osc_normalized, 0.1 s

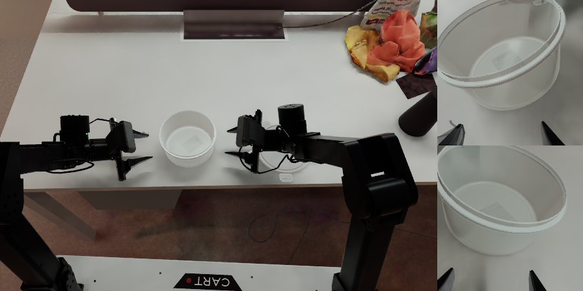R 399 -51 55, 17 89 -43, 97 -7 25, 59. L 370 185 56, 36 -83 -43, -93 -28 -24, 61. Camera -35 -19 793, 50 0 -87, 4 -100 2

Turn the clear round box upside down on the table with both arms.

[0.008, 0.040, -0.015, 0.000, 0.000, 0.000, -0.36, 0.019, -0.037, -0.020, -0.002, 0.005, -0.001, -0.37]
